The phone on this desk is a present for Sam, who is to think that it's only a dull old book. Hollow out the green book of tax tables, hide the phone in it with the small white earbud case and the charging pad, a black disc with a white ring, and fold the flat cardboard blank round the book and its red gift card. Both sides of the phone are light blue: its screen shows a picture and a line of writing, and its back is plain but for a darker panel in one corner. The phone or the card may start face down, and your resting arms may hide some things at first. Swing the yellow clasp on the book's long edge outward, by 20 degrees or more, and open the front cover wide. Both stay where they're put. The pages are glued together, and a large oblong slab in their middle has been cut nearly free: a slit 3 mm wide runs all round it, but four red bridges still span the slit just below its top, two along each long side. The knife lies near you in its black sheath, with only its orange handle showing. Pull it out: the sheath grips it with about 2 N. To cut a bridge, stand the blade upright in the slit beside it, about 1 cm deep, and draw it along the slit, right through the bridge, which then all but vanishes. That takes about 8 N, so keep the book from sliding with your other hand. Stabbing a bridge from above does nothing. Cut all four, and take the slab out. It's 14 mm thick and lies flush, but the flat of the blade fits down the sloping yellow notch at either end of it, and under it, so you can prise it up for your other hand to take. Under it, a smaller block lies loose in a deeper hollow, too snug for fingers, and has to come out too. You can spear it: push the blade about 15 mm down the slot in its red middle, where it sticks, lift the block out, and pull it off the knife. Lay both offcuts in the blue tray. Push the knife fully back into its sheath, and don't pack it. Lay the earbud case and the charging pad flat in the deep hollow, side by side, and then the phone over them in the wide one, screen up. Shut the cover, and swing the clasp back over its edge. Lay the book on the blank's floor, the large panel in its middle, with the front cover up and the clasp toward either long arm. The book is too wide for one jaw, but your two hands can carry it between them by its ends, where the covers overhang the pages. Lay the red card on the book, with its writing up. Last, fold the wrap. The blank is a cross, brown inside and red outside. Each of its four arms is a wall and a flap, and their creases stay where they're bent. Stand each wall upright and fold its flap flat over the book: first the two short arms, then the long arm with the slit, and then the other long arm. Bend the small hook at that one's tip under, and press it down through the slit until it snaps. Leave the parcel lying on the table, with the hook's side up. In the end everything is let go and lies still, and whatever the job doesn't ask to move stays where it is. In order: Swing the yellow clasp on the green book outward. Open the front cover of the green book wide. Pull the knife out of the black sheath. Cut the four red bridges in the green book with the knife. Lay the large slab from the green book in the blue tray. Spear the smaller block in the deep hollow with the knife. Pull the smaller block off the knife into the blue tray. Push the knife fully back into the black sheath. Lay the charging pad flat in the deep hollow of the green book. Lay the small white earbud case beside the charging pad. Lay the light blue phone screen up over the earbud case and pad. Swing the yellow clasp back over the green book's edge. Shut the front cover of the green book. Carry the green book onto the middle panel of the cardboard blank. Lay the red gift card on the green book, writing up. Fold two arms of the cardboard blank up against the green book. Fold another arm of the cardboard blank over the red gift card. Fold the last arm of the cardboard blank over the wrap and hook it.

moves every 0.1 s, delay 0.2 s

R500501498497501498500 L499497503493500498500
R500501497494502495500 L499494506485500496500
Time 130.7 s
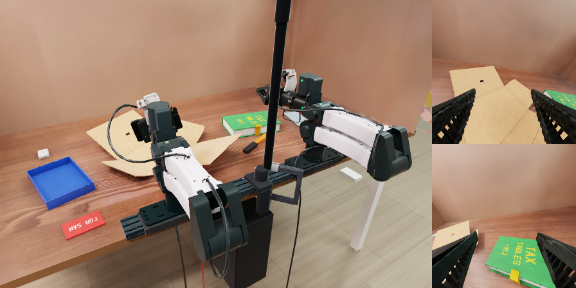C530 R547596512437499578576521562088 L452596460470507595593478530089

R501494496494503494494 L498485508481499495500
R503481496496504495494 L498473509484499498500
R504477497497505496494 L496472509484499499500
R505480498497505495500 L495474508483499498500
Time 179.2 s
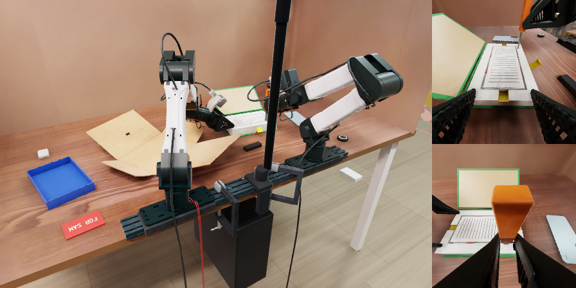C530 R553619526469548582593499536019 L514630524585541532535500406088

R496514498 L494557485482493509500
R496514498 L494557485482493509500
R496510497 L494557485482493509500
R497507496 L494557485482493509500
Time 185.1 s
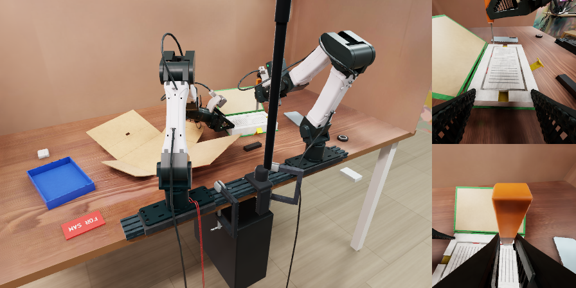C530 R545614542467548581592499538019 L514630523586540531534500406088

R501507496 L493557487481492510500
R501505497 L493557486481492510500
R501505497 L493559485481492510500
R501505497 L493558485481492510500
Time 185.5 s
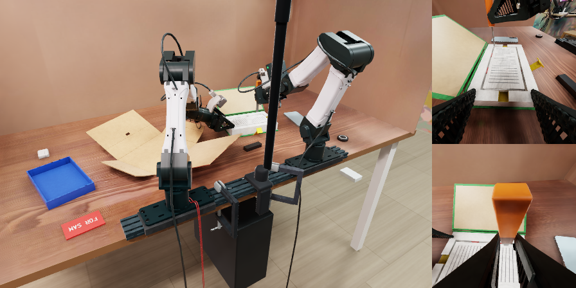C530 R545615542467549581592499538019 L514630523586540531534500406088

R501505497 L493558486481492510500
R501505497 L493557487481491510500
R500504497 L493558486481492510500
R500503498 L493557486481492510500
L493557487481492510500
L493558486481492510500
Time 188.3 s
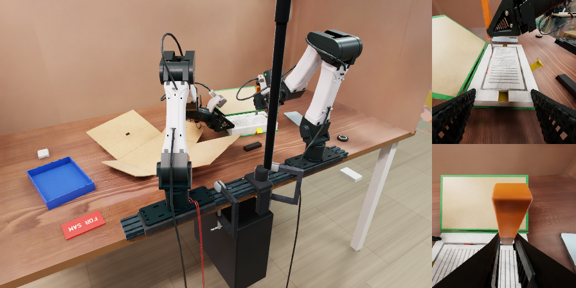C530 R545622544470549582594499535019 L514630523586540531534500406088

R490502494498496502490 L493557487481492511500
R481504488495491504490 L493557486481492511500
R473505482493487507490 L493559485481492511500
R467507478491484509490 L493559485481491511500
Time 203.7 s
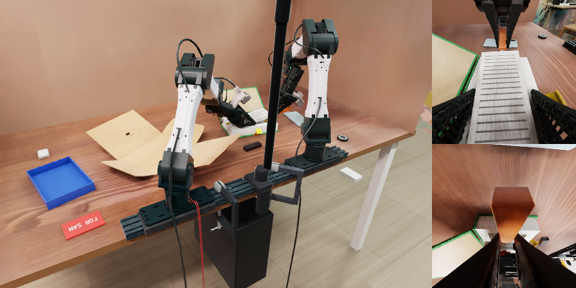C530 R562626539461591488533502406019 L537630529584547526529500404088

L499503501
L499503501
L499503501
L499503501
L499503501
L499503501499498501460
L499503501499498501460
L498504500499499501460
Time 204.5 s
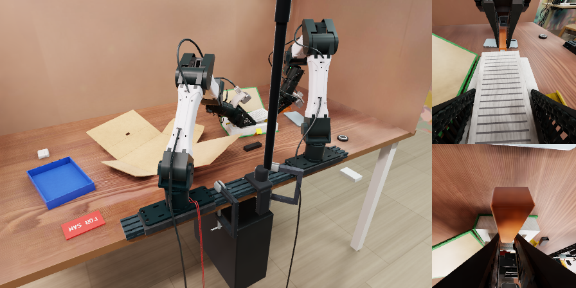C530 R562626539461591489533502406019 L537630530584547527530500405076

L499503500499499501460
L499503500499499501460
L498492500
L498480500
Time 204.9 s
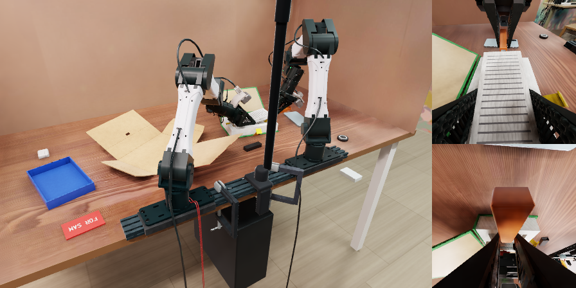C530 R562626539461591489533502406019 L537630530584547527530500405077

L497469500
L497458500
L496444499503499499490
L496430500506500498490
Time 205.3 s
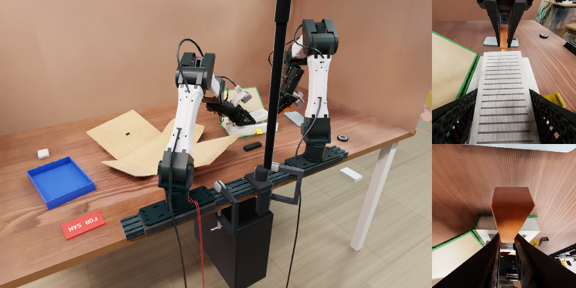C530 R562627539461592488533502406019 L537629529582551525531496405077

R498499501 L497412500509501496490
R498499501 L499416505513501495490
L500421509516501493490
L500413505515502493490
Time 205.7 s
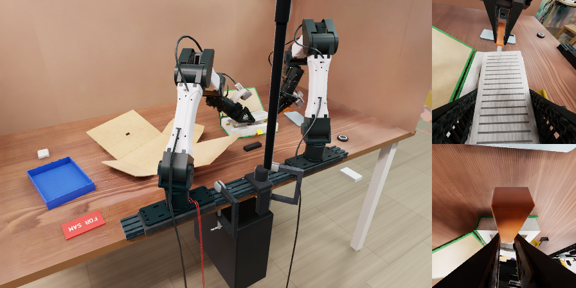C530 R562626539461591489533502406019 L535624526580556521533489406077

L500423503513502494490
L500426505515503493490
L501431507516503493490
L501439504514503493490
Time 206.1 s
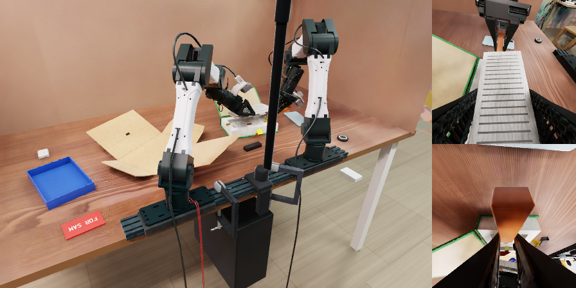C530 R562626539461591489533502406019 L535618526580556523534490407077

L500441503513503494490
L501441503513503494490
L501441504514503493490
L501440505515503493490
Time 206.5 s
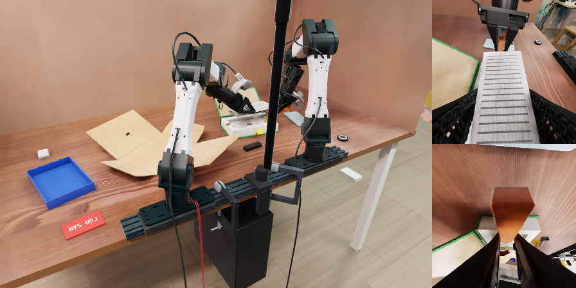C530 R562626539461591489533502406019 L535617526579556522534489407077

L501441505514503493490
L501441505514503493490
L501441505515503493490
L501441505515503493490
L501441504514503493490
L501441504514503493490
L501441504514503493490
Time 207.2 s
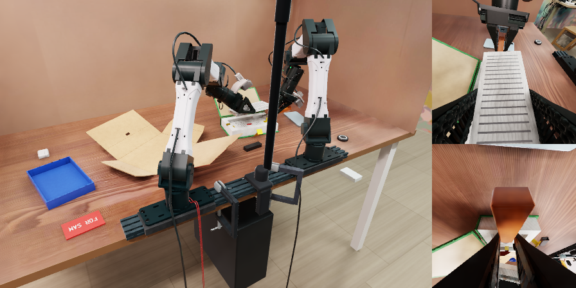C530 R562626539461591489533502406019 L535617526580556523534489407077

L501441504514503493490
L501441504514503493490
L501441504514503493490
L501444504513503494490
L500454503511502495490
L499471501507501497490
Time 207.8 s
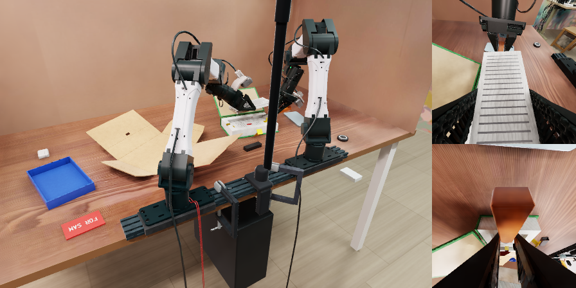C530 R562626539461591489533502406019 L536610527581552525533494406077

L497487500503501498490
L497492500
L497493500
L497493500
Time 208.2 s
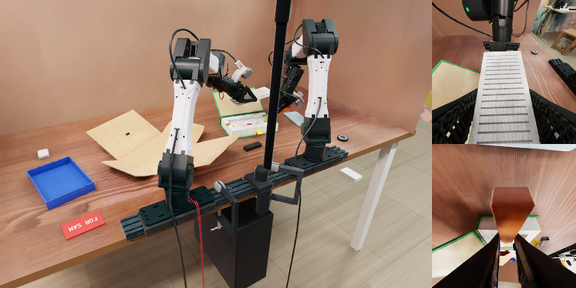C530 R562626539461591489533502406019 L536604528583549526531497405077

L497493500
L497491500
L497488500
R498498498504497498490 L484487492501495500490
R496496497507494496490 L472485484501491500490
R495495494510491494490 L462486476499487500490
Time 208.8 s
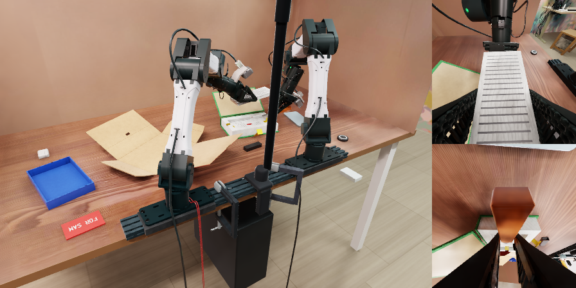C530 R562626539461591489533503406019 L536604527583549526531498405077

R496497490506492495490 L467491485498488501490
R497500489506491494490 L466497485496487501490
R498502489507490494490 L464503481495486502490
R496500487509488493490 L458504475494484502490
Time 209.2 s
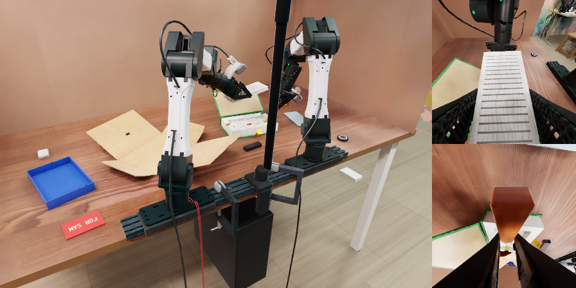C530 R560623540464593497538511408019 L528598521581548535540499409077

R498500489506491494490 L467500485497487502490
R498500489507491493490 L467498485497486501490
R498502489508490492490 L464502481496485501490
R497500487509488492490 L457504475494483502490
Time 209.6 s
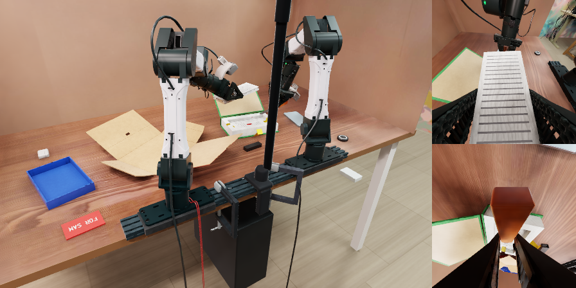C530 R558622539468595503546518413019 L519596515576549544551498414077

R499501489506491493490 L467503484496487502490
R500502490506491493490 L468502484496487502490
R499503490508490492490 L465507479495486501490
R497501489509488491490 L457508474494483501490
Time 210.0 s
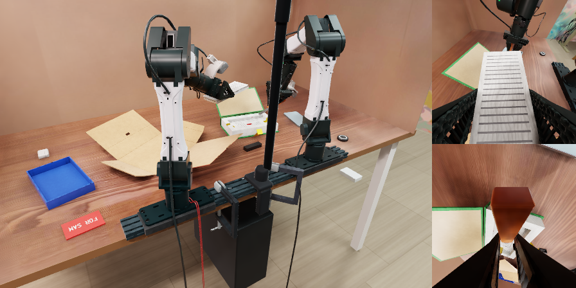C530 R556621537472596510554524419019 L509593510569550552561496421077

R500501490507490493490 L467507481495487501490
R501502491507491492490 L468506481495487502490
R500503490508490492490 L466509477494486501490
R498502489509488491490 L458509473493484501490
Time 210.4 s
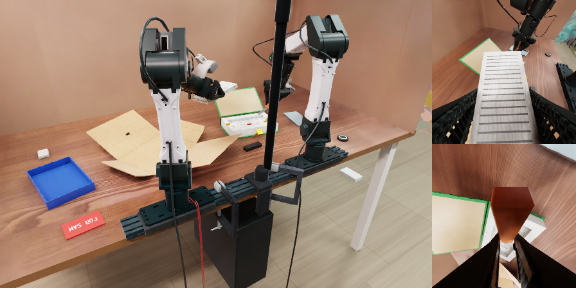C530 R555619536476596517561529426019 L499592504562551559571495430077

R500502491506491492490 L468507481495487501490
R501503491507491492490 L470508481495488502490
R500503491508490491490 L467512477493487501490
R499502489510489490490 L459512473493484501490
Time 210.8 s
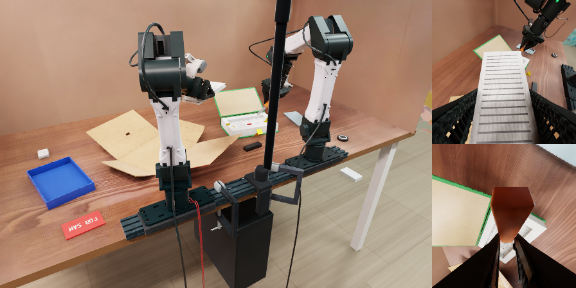C530 R553618535478595524569532435019 L489590497554553565579494439077

R501502492507492492490 L469510481495487501490
R502503492507492491490 L470510481495488501490
R502504492508491491490 L467513478494487501490
R499503490510489490490 L460514473494484501490
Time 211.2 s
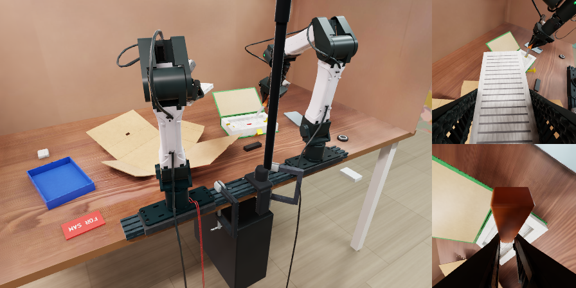C530 R551616534481593532575535444019 L479589491545555570586493450077

R502503492507492491490 L472512481495489501490
R502503492507492491490 L472513481495489501490
R502504493508491490490 L468516478494488501490
R500502491510489490490 L461514473494486502490
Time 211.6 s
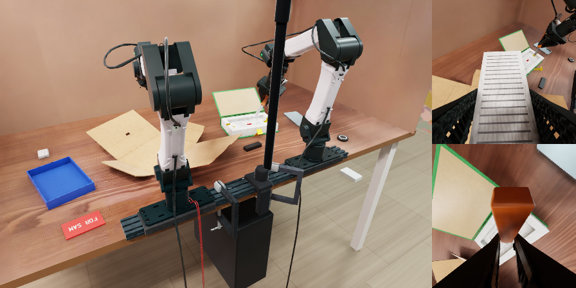C530 R549615532482590539581536454019 L469589485536557574592491463077

R503504493507492491490 L474513480496490502490
R503504493507492490490 L474514481496491502490
R502504493509491490490 L470516478495489501490
R500502492511490489490 L463517474494487501490
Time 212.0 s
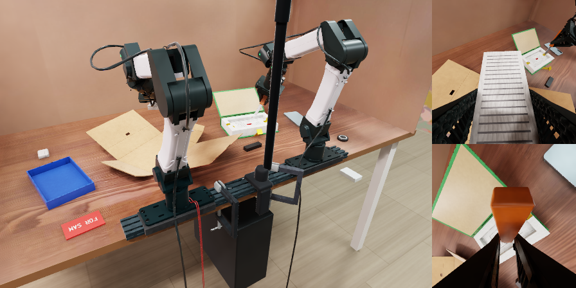C530 R547614531483587546586536464019 L459588479525559577597491476077

R503503493507493490490 L476515481495491501490
R504504494507493490490 L477515481496492500490
R503504494509492490490 L472515478495490500490
R501502493511490489490 L464516474495487500490
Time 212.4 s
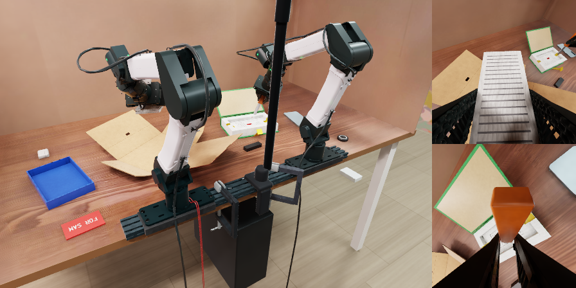C530 R545612530483583554591534477019 L447590473513562578599491491077

R503504494508493490490 L477513481496492500490
R504505494508493490490 L477513482496493500490
R503505494509492489490 L473514480496491500490
R501503493510491489490 L464514477496488500490
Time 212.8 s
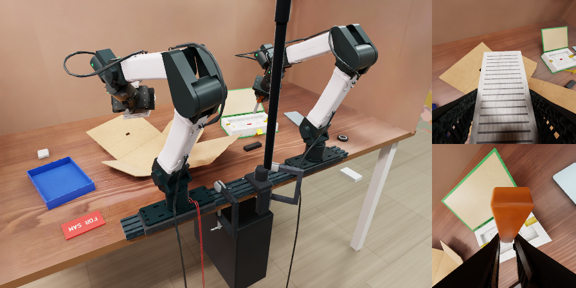C530 R544611529482578560594532486019 L439591467504564577600491502077

R503504495507493490490 L475513484496492499490
R504504495508493490490 L475514484496492498490
R502504494510492489490 L470513482496491499490
R500503493511491488490 L462514478496488499490
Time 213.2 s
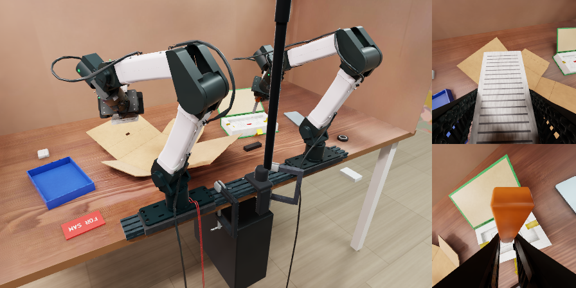C530 R542610528480573565596529497019 L430593461494565576599492514077

R504505494508494489490 L473510485497492500490
R505505495508494489490 L472509485497491501490
R503504495509493489490 L466509482496489501490
R501503494511491489490 L458511477495486501490
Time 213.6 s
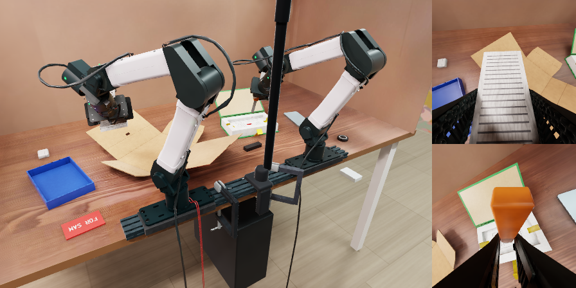C530 R541608527478567571597524507019 L421596456487567573597492525077

R503505495508494490490 L469511482496490500490
R504506495508494489490 L469511482496490500490
R502506495508494489490 L465511480496489500490
R502506494510493489490 L458512476495486500490
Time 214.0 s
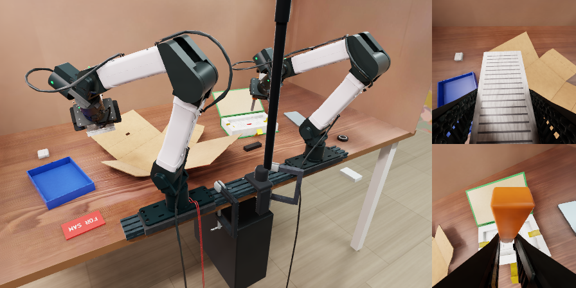C530 R539607526475561575597518517019 L411597451478568570593493536077

R504507495507495490490 L470511481496489500490
R505509496506495490490 L470511481496489499490
R503509497507495490490 L466511479496487499490
R502510495508494490490 L458514474496484499490
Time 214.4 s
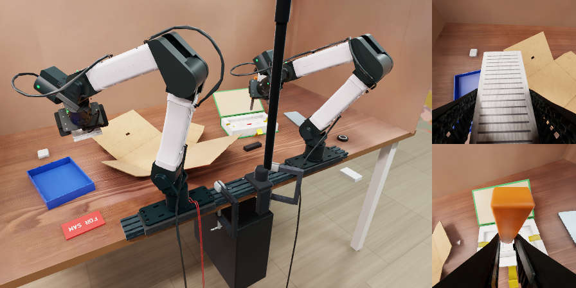C530 R538606525473556578596512525019 L401599446469569565589496546077

R504511495505496491490 L470513479496487498490
R504519497505497491490 L471516479496487497490
R503526499505497492490 L467519478496487498490
R504532497504497491490 L465520477496486498490
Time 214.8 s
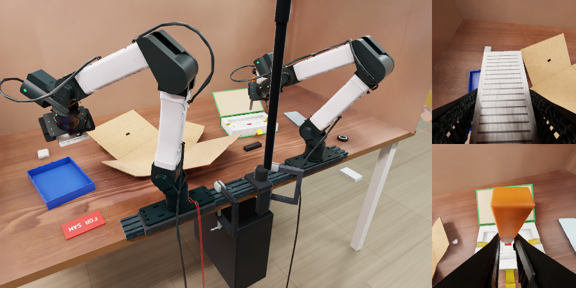C530 R536606526469549582595508531019 L390601440460570559582498558077

R506543497500498490490 L474531479496488497490
R505544498500499491490 L481536484497491497490
R506542498498499492490 L489538486497492496490
R509532496498500492490 L500545488497494493490
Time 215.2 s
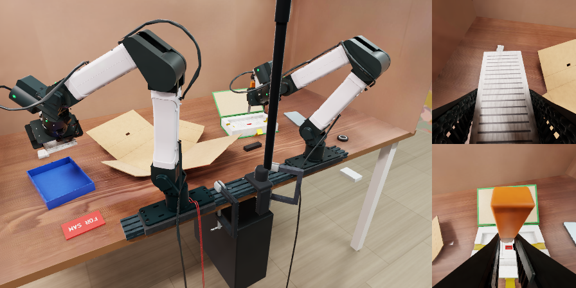C530 R535613526468546583594505534019 L380604436452569555576502564077

R509520496498500493490 L505545490497495492490
R507514496499500494490 L505541490497496493490
R507513497499500495490 L506537491498497493490
R508513497499500495490 L506534491498497494490
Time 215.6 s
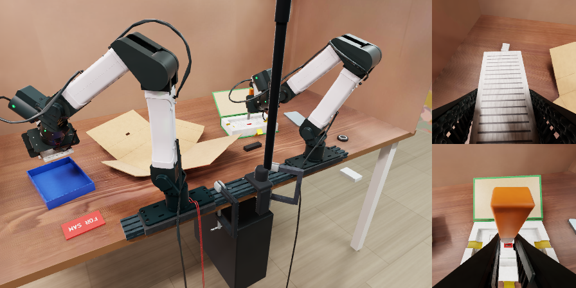C530 R535618526469548582594503534019 L379611435451569553575502566077

R507512497499500495490 L507533491498497494490
R507513496499500495490 L507532492498497493490
R507512496499500495490 L507531492498497493490
R507512496499500495490 L507531492498497494490
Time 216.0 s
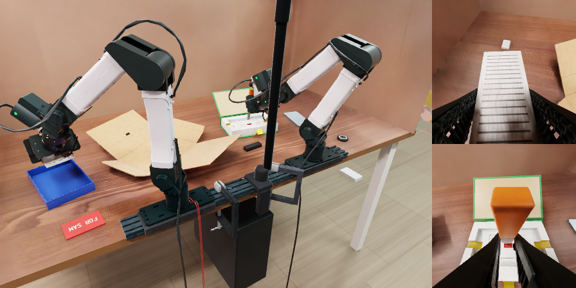C530 R535618526469548582594503534019 L378615435451569553575502567077

R507513497499501495490 L508529492498497494490
R508512497499501495490 L508526492498498493490
R508512497499501495490 L508523492498498493490
R508512497499501496490 L507521492498498494490
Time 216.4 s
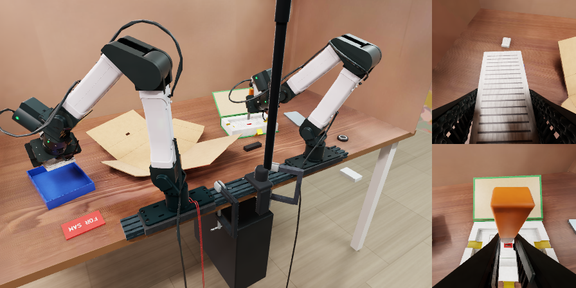C530 R535618526469548582594503534019 L378618435451570553574502567077

R508512497499501496490 L507520492498498494490
R508512497499501495490 L507521492498498494490
R507512497499501495490 L507521492498498494490
R508512497499501496490 L507521492498498494490
R508512497499501496490 L507521492498498494490
R508512497499501495490 L507520492498498494490
R507512497499501496490 L507518494498498495490
R507511497499501496490 L505511496498499497490
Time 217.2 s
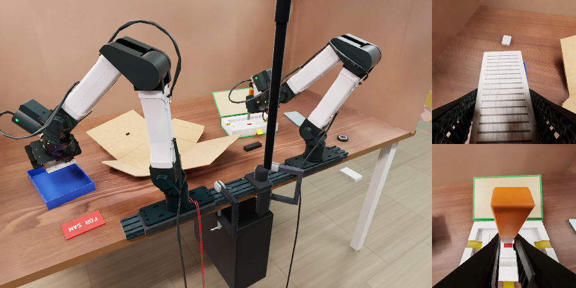C530 R535618526469548582594503534019 L379620434453571552574500567077

R508512497499501496490 L504508497
R508511497499501496490 L503507497
R508512497499501496490 L503507497
R507512497499501496490 L503507497
R507512496499500496490 L503507497
R508512497499501495490 L503507497
R508512497499501495490 L503507498
R508512497499501496490 L503506498
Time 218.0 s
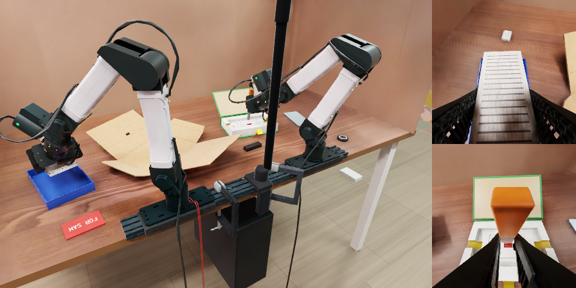C530 R535618526469548582594503534019 L379621434453572551573499568077

R508512497499501496490 L502503499
R508512497499501496490 L501501499
R507512497499501495490
R507512497499501495490
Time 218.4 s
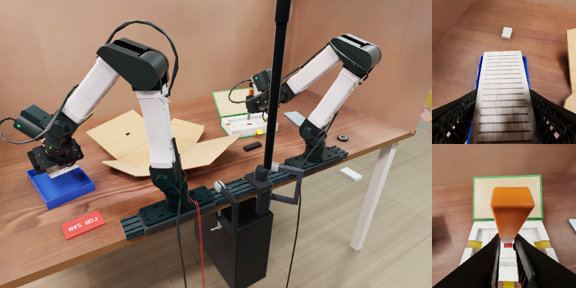C530 R535618526469548582594503534019 L380623433454573551573499568077

R507510497499501496490
R507509497500501496490
R506508497500501496490
R506507498500500496490
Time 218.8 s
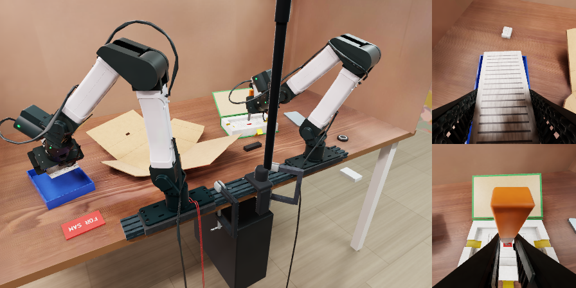C530 R536619526469549582594502534019 L380623433454573550573499568077

R505507498500500497490
R505507498500500497490
R505507498500500497490 L500511500499500499490
R505507498499500497490 L500520499498500499490
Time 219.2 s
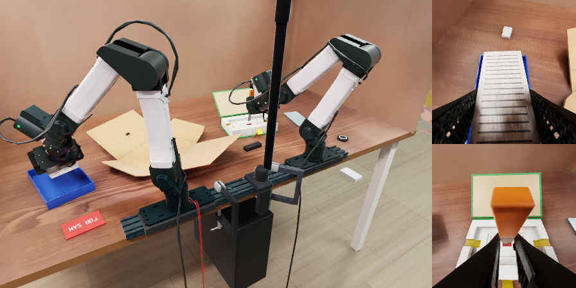C530 R536619526470549582594502534019 L380623433454573550573499568077

R505507498499500497490 L500523499
R504507497499500497490 L500520500498501499490
R504507497499500497490 L499514500
R504507497499500497490 L498512501499501500490
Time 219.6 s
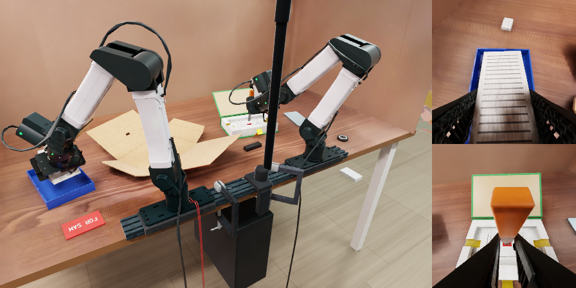C530 R536619526470549582594502534019 L381630433456575549573498568077

R505507498499500497490 L499511501
R505507498499500497490 L498508501
R504507498499500497490 L498506501
R504507497499500497490 L498506501
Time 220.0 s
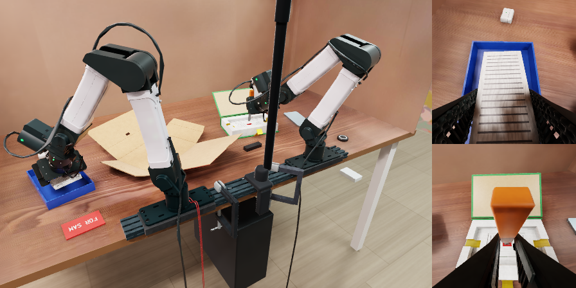C530 R536619526470549582594502534019 L381634433457576549574498568077

R504507497499500497490 L499508501
R504507497499500497490 L499508501
R505507498499500497490 L499505501
R505507498499500497490 L500503501
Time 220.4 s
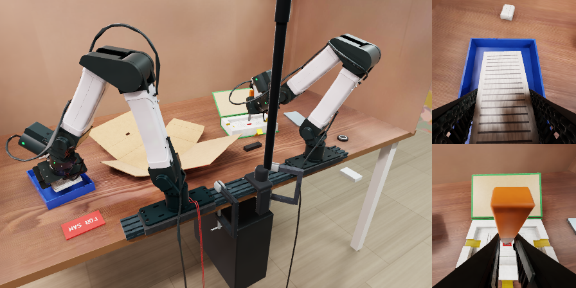C530 R536619526470549582594502534019 L380635433456576549574499568077

R504507498499500497490 L500503501
R504507497499500497490 L500503501
R504507497499500497490 L500503501
R504507497499500497490 L500503501
R505507498499500497490 L500503501
R505507498499500497490 L501503501
